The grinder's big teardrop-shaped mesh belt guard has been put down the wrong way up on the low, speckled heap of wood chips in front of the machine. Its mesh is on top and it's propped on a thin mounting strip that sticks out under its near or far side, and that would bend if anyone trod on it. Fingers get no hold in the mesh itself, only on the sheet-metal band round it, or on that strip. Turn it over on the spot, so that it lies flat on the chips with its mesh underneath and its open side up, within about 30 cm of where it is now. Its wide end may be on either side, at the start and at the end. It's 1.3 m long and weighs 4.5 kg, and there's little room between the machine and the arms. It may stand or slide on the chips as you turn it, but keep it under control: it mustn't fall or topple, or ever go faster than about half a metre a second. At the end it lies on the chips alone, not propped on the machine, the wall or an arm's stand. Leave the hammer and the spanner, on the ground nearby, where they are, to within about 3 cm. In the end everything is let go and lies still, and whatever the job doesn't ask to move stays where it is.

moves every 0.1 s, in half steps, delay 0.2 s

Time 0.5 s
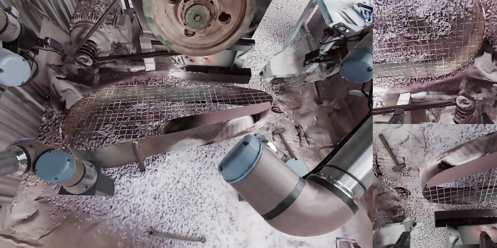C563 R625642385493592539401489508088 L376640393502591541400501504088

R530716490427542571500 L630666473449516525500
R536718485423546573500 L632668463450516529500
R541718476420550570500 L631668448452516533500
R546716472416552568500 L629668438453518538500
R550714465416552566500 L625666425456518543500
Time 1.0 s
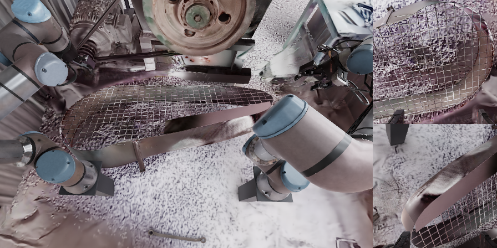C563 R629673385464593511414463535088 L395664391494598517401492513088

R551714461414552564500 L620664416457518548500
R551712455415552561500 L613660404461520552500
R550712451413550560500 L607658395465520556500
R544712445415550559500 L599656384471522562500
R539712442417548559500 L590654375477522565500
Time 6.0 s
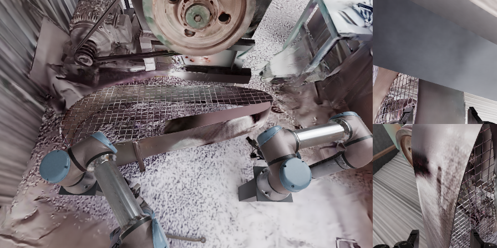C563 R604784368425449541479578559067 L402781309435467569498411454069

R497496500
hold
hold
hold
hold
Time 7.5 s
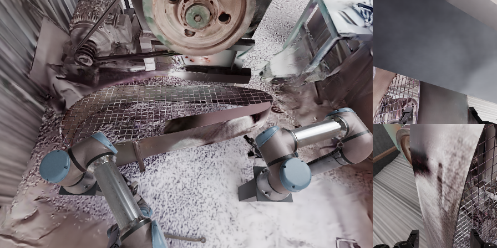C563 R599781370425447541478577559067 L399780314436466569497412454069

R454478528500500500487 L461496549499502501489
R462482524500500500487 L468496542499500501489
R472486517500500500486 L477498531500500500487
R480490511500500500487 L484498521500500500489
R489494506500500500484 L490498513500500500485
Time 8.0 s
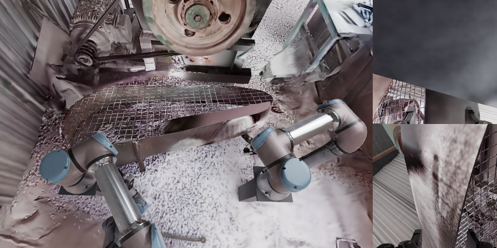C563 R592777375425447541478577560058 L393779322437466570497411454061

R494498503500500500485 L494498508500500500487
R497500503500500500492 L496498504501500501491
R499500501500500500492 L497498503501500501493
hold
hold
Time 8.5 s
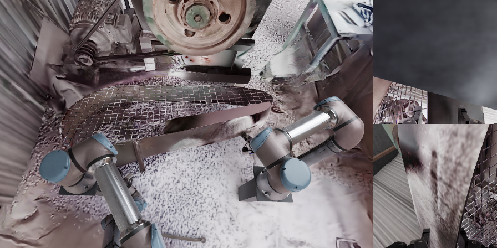C563 R590776376425447541478577559039 L391779324437466570497411454046

hold
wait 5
R500500500500500500491 L501500499499500499492
R500500500500500500491 L501500499499500499492
R500500500500500500491 L501500499499500499492
hold
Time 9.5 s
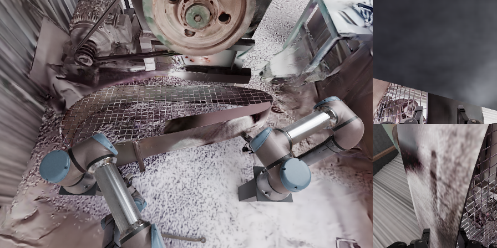C563 R590776376425447541478577559039 L391779324437465569497412453045

hold
hold
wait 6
R500500500500500500491 L499498501501500501491
R500500500500500500491 L499498501501500501491
R500500500500500500491 L499498501501500501491
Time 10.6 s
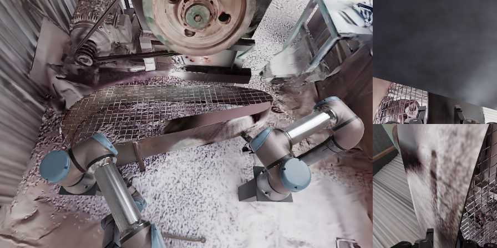C563 R590776376425447541478577559030 L391779324437467570497411454037

hold
L499496501
L499496501
L499496501
L499496501
L499496501
L499496501
L499496501
R500500500500500500477 L499494501501500501468
R500500500500500500477 L499494501
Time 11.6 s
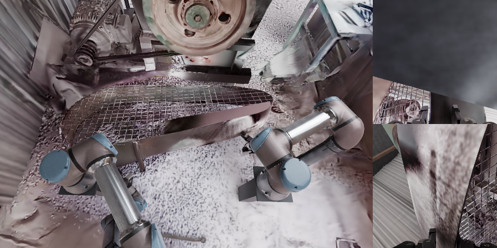C563 R590776376425447541478577559023 L391780324437467570496411454032

R500500500500500500477 L499494501
L499494501
L499496501
L499496501
L499496501
L499496501
L499496501
L499496501
L499496501
L499496501
L499496501
L499496501
L499496501
L499496501
L499496501
R504494501 L504484501
R508490503499500501490 L510474502503498503490
R511484506 L517462503
R513482504 L520456503
R514480506499500504490 L521452504
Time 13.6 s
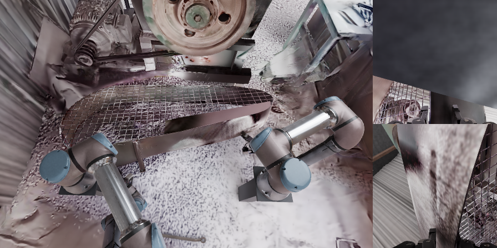C563 R590776376425447541478577559023 L392779324436467570497411455031

R517478506 L521452504504500504490
R517478506499498504490 L520450503504500504490
R517478506 L520452503504500504490
R518478507499498504490 L518450502
R518478507 L517450503
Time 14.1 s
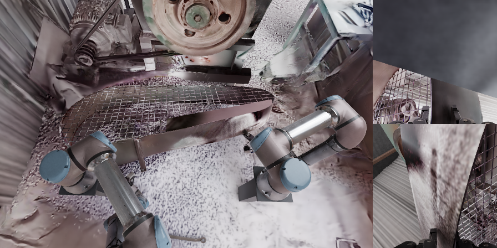C563 R592773377426447541477578559021 L394773324436466569498411454029

R518476507 L517450503504500504490
R517478506497500503490 L517452503
R515478507 L518452504504500504490
R514478506497500503490 L518450504
R514476506 L520450506503500506490
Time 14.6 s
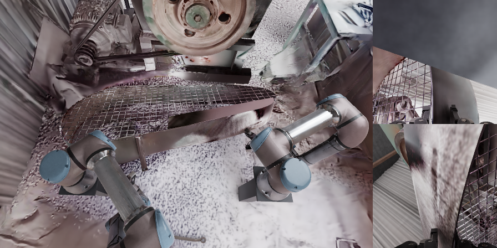C563 R595770378427446541475578558019 L397767324436464568499412453027

R514478506497500503490 L518452507
R516478504 L520450509
R517478506499498504490 L520452509
R520476506 L520450509
R520476506499498504490 L520452509501500504490
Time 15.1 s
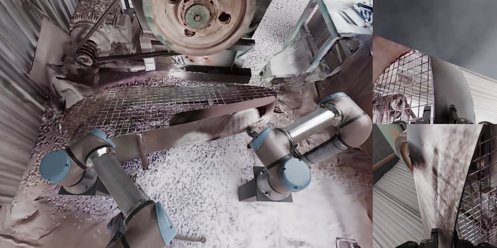C563 R597766379427446542474578557018 L400760324436463568501412452025

R520476506 L520454509
R520476506497500503490 L518454510
R521476507 L520454512503500503490
R520476506 L518456510
R521476507497502503490 L520456512503502503490
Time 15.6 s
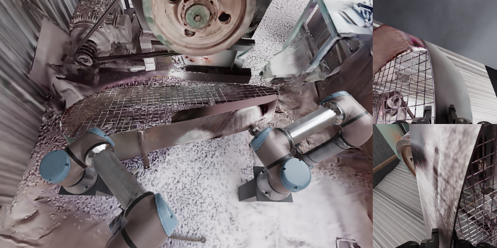C563 R600763380428445542473578556017 L403754325437462567502412452023

R521474507 L521456513
R521474507497500506490 L520454514
R521474507 L520456514501502504490
R523474506497500506490 L521458516
R523474506 L520458517
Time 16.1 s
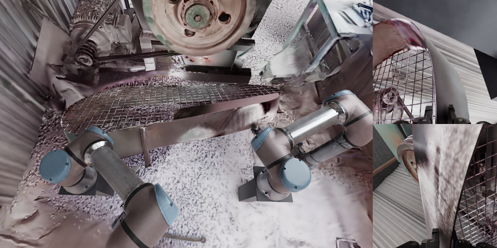C563 R602760382429445544473579555016 L406748327437461567502412452021

R525474506497502503490 L521458519
R525474506 L521460519
R525474506 L520460520500502503490
R524476507497502503490 L520460520
R524474507 L521460521
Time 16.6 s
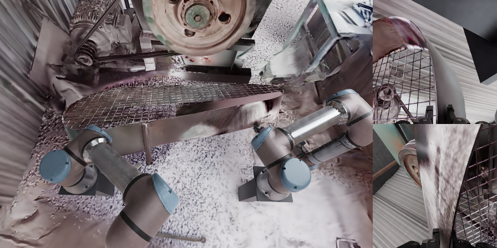C563 R606757383430445545472579554015 L409742330438460568503412452019

R523476506 L520462520
R521476507497502503490 L521462521
R523476506 L522462523500502503490
R521474507496502504490 L521460524
R521476507 L521462524
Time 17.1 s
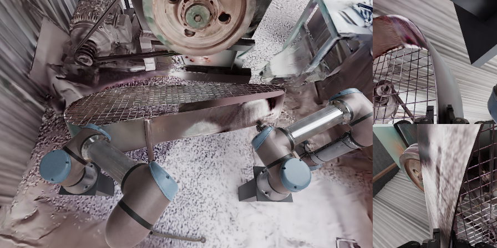C563 R609754384431445546472580553014 L412736333439460568503412452018

R523476506 L521462524
R524476507497502503490 L521462524500504503490
R524476507 L522462526
R523478506497502503490 L521464524
R523478506 L520464526499502504490
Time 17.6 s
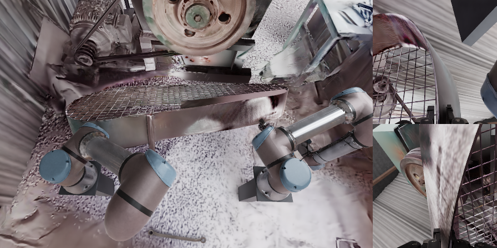C563 R612751385432445548471580552013 L414731336439460569504412452016

R524478507496502501490 L520464526
R523478506496502501490 L521462527
R521478507 L520464526499504504490
R521478507496504501490 L520464526
R521478507 L520464526
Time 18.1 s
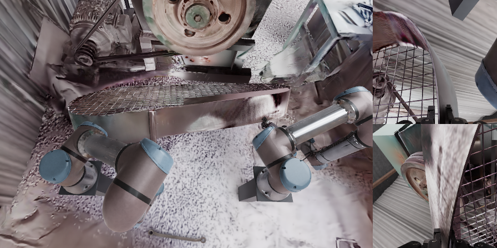C563 R615748386433445549471581551012 L417726340441460570504412453015

R523478509497504503490 L521464527
R523480509 L520464526
R521482507497502503490 L518466524499502501490
R520482506 L517470523
R521480504497502503490 L518472521
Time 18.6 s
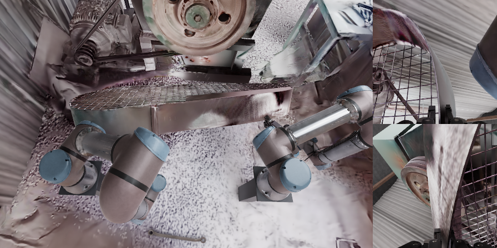C563 R618745388434445551471582550011 L420721343442459570505412453014

R521480504 L515476519499504501490
R518484504 L514478517
R514486506 L511478514
R510488504499502501490 L510482513
R508490503 L508482511
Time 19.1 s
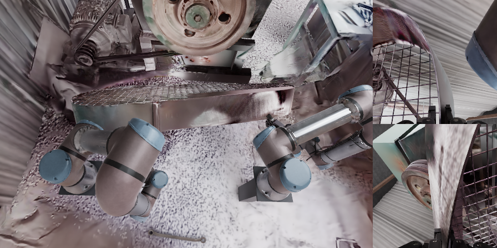C563 R621743388435445552471582549010 L422717347442460571504411454013

R507490501497502500490 L507484510499500501490
R507488501 L508486509
R507488501 L508486509
R507490501 L507488507
R507492501 L507488507
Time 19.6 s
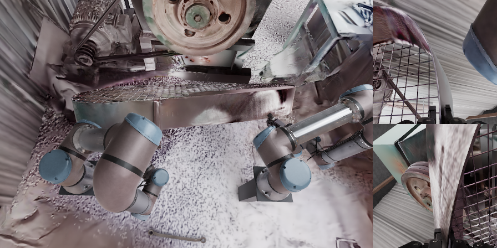C563 R622742389435446553471583548010 L423715348443460572504411454013

R507492501 L506490506
R507492501 L506490506499502501490
R504494501499500501490 L506492506
R503494500 L503492506
R503494500 L503492506
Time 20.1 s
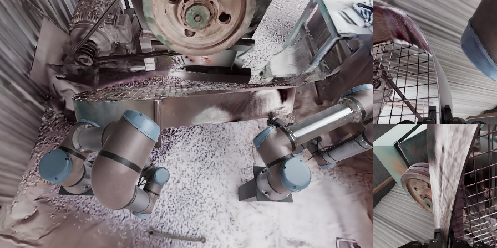C563 R622741389435446554471583548010 L424714349443461572504411455012

R503494500 L503492506
R503494500 L504490504
R503494500 L504490504
R503494500 L504490504
R503494500 L504490504
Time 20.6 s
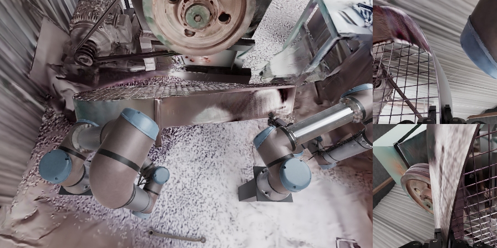C563 R623740390435446554471583547010 L424713350443461572504411455012

R503494500 L504490504
R503494500 L504492504
R503496500 L503494503
R503496500 L503496503
hold
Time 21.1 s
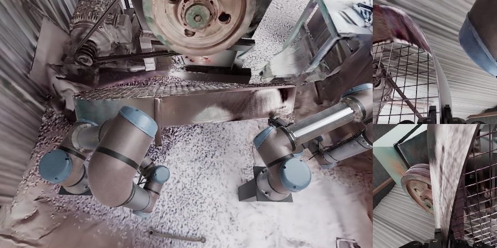C563 R623740390435446554471583547010 L424712351443461572504411455012

R500496500 L501498501
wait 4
R504494501499502501490 L506488506500502503490
R508488503 L510480513
R511484506497502503490 L514472520497502503490
R514482506497502503490 L517470523
R515480507494502503491 L517468526
R515480507494502503491 L518466527497504503490
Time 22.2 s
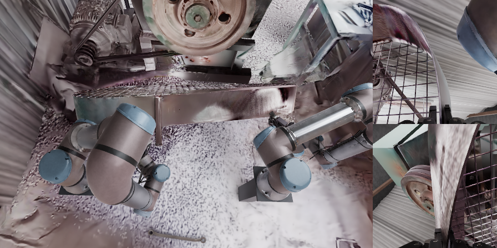C563 R624739390436447555471583547009 L425710352444461573505411455011

R517478509494502503491 L518466527
R515480507 L517468526
R517480509 L517466526497504503490
R515478507496502501491 L518466527
R514478509 L517464528496502501490
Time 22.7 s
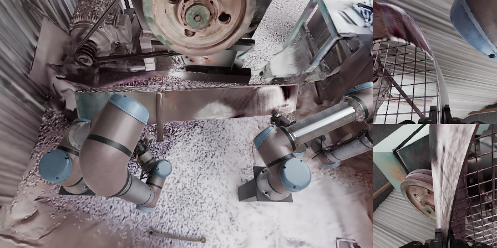C563 R626736392437447557471584545009 L427705356445461574505410456010

R514480509496502501492 L515468527
R514480509494502503492 L515466527496502501490
R517480509496502504492 L515466527
R517478509496502504492 L517464528496502501490
R517480509 L515468527
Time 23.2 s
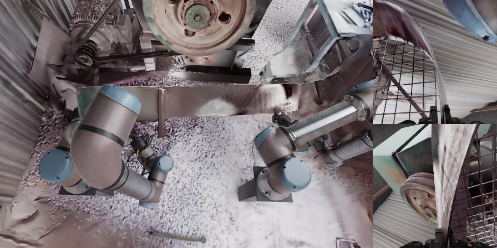C563 R628733393438448559471585543008 L429700360446462575505409458010

R517478509496502501492 L515466527497502503491
R517478509496502501492 L515466527496502504491
R518478510 L517466528496502504491
R515480510496504501493 L515468527
R514480509 L515468527496502501492
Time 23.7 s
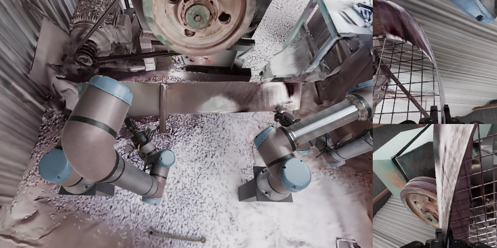C563 R630731395439449561470586542007 L431695364447463576506409460009

R514478509496504501493 L515466527496502501492
R513478510496502504493 L515466530496502501492
R511478509 L515468527
R511478509496502504493 L517466528496502501492
R511478509 L517466528496502501492
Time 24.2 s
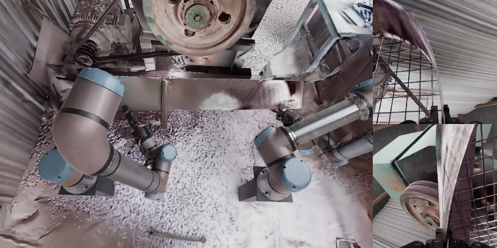C563 R632728396440450563470586540007 L433691369448465578506408462008

R513478510496502501494 L518466530494502503492
R513478510 L515468527494502503492
R514478509496502501494 L517468528494502503492
R517478509 L517468528494502503492
R518478510497502503494 L518468530
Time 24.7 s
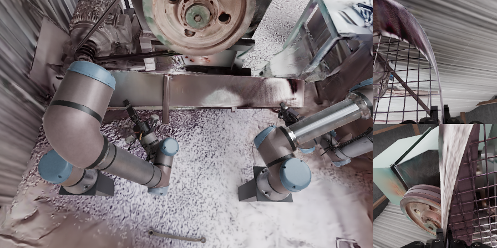C563 R634725398442451565470587539006 L435686373449466579507407464008

R518480510 L517470528
R518480510497502503495 L517470528496502501492
R520478512 L518470530
R518478510497502503495 L518468530496502501492
R515478510 L517470528
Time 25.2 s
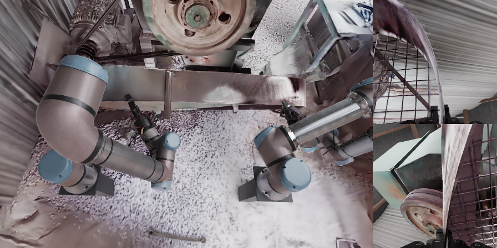C563 R636723399443451566469587538005 L437682377450468580507406466008

R515478510496502501495 L520470528496502501492
R515476510 L520468528494502503492
R517476511496502501494 L521468530493502501492
R517476509 L521470527493502501492
R518476510 L520470528493502501492
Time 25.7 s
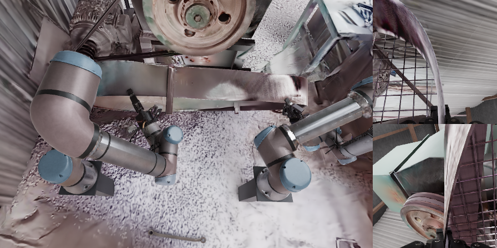C563 R639720401444453568469588536006 L440678382450469581507405469008

R520476512497502503494 L520470528493500501492
R521476510 L521468530493500501492
R520478512497502503494 L518470527
R520476512 L518470527
R520476512496502501493 L518470527496500501492
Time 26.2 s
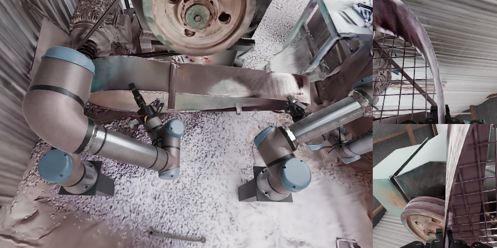C563 R642717403445453569469588535006 L443674386451472583507404472009

R518476513 L520470528496500501492
R517476511496502501493 L521470527493500501492
R515476510 L521472527493500501491
R514478509496502501493 L521474524493500501491
R514478509 L518476521
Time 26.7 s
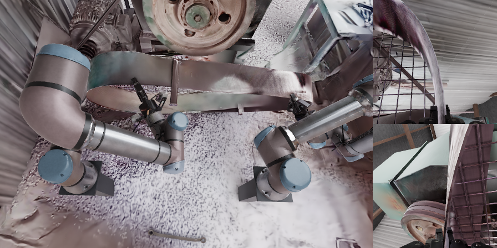C563 R644714405446455571469589533007 L445670391451474583507404475009

R513480507 L517478520
R513482507497500500492 L514480517496502501491
R513484507 L513480516
R511486506 L510484513
R518478510496500501492 L517474523493500501491
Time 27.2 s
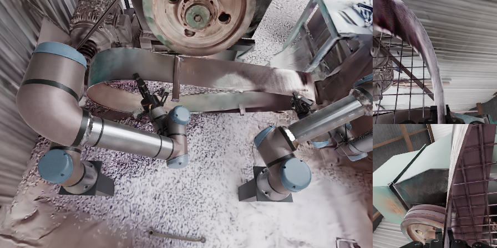C563 R647712407447456572469590532008 L448667394451477584508403477010

R524470516493500501492 L524464533489500500490
R522472514493500501492 L521468530490500501490
R517478511 L517474523493500501490
R511484506 L513484513
R506490503 L508490506
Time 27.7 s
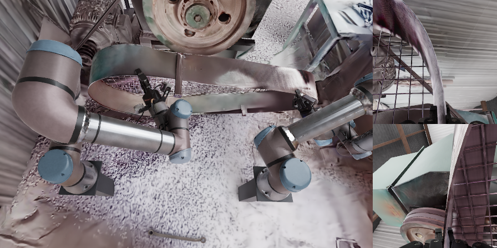C563 R649709408447458573469591529009 L450663398452480585508402481010

R503492500 L506494503
R501494499 L504496501
R501494499 L503496500
R501496499
hold
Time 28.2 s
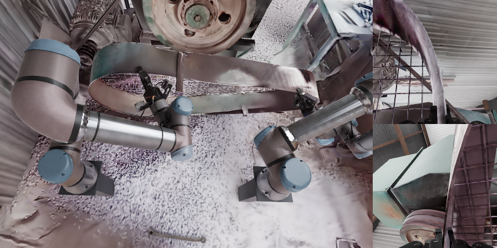C563 R650708409447459574469591528009 L451662399452481586508402482010

hold
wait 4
R510490507494500500491 L511486511494500500490
R518478516492500500491 L521474524492498500490
R528464523489500500491 L529460536486498500490
R535454527486500500491 L536448543483498500490
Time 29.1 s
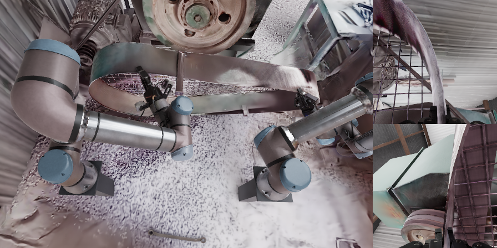C563 R651707409447459574468591528009 L451661399452481586508402483010

R538446530484498498491 L538442544482498498490
R541440530482498498491 L538436544482498498490
R542438532482498498490 L539438543482498498490
R542436532482498498490 L539438543480496497490
R545436532480498497490 L541442539480496497490
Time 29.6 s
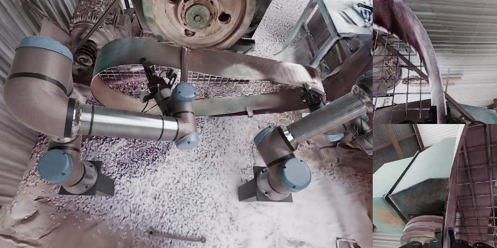C563 R656700413446464576468593521010 L456655405451489586508401492011

R545436532482498496490 L542444537479496496490
R542442529482496496490 L541452530480496497490
R539450526483496497487 L539458523482496496486
R534456523484496496485 L535464519483496497485
R528466520486496497484 L530470513486496497483
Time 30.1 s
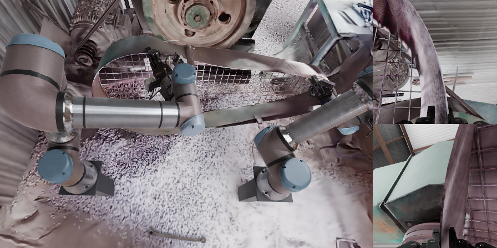C563 R662691417444472578469594511015 L462647411449498586507400502017

R532464522482494496483 L535466505480494497481
R538462524479494496483 L545456498472490497481
R535456522476490496490 L548446481469486497482
R534452520477490497490 L556434465465484495483
R525456517483490497490 L551430455468484495484
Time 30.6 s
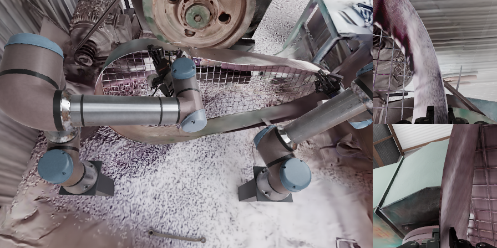C563 R667685420441480578470595502015 L465646412448502585506400506017

R520462514486492497490 L557420444465480495485
R514468511489492497490 L559412434463478497485
R510476510492494497490 L562406428462476495486
R508478509494494497490 L567402414459474495490
R508480509494496497490 L569400413458472497490
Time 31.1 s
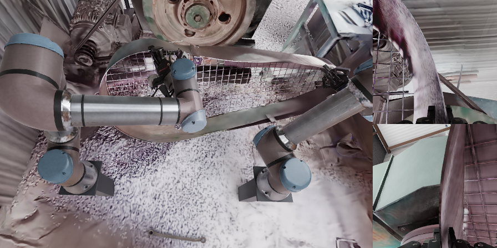C563 R669679422436487576471595492012 L465647413450502586506400505015

R508484509 L570398409456470498490
R508488506 L573398406456468498490
R504494504 L572400407456468498490
L570406412458472497490
L572406413458472497490
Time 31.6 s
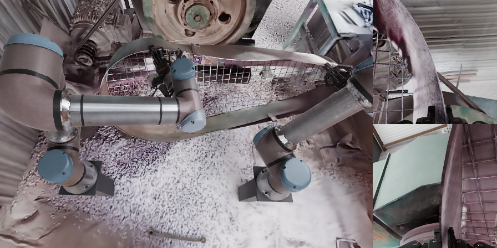C563 R670676423434489575472595489011 L465647413450502587505400505014

R500494503499498499490 L564422417465478495487
R501490504497496500490 L565422409465478495487
R501488504496494499490 L563426410466482494487
R503486506496494499490 L565420397465478495490
R503484506494492497490 L559434403469484494488
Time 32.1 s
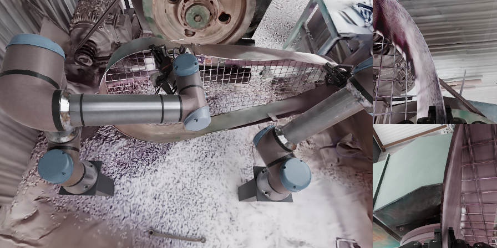C563 R671676423434490575472595488011 L467642409444507582505401511013

R503482506494492497490 L558434396469482494488
R503484506494492497490 L548450414476488493489
R503482506492488497490 L533470431483492494490
R503478506490486496490 L526478435487492496490
R504472507487484496490 L528474425486490494490
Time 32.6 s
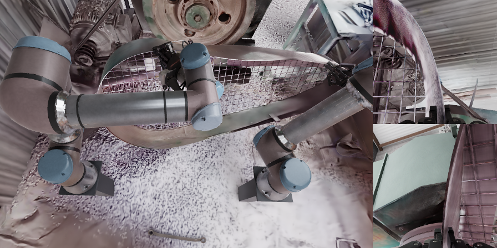C563 R672675423433491574473595487010 L473635398437517576502403523011

R503474509490488496490 L523480432487492496490
R503480506490490496490 L525482425487492496490
R503486506490490496490 L522488431489492494490
R501488504490490496490 L518496441490494496490
R501490504493492496490 L515500452493494496490
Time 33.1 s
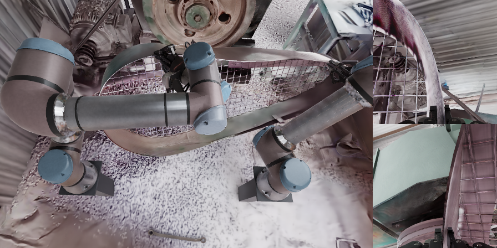C563 R673672423429496570475595480010 L475633390434523572498404529010

R501490504493492496491 L512502455493494496490
R501492504493492496491 L512504455493494496490
R501492504492492494491 L510506453493494496490
R501492504492492494491 L509506458493496496490
R501490504492492494491 L509506458493496496490
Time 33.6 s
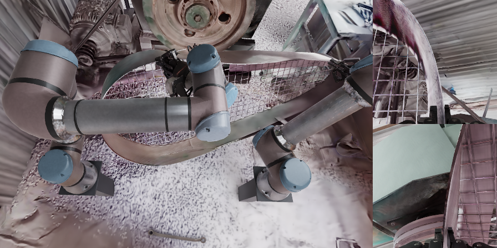C563 R673671423425500566478594475009 L476633382432527568495406533010

R501490504492492494491 L510506456493496496490
R500488503492492494491 L509506455494494494490
R500488503492492494492 L509504458494494494491
R500486503492494494492 L508504456494494494491
R501486501492494494492 L509504455493494496491
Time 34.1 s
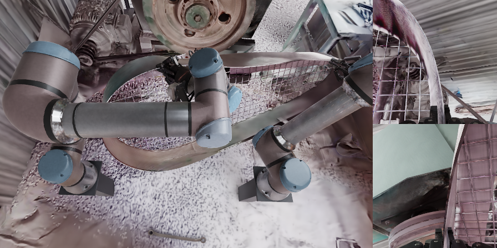C563 R673670423422505562482593469008 L477634376431531565491407536009

R501484501490492493492 L510506448492494494491
R501486501492494494493 L510504451492494494492
R500484500492494494493 L509506452492494494492
R500484500490494493493 L509506455493494493492
R499484501490494493493 L510508456494496494492
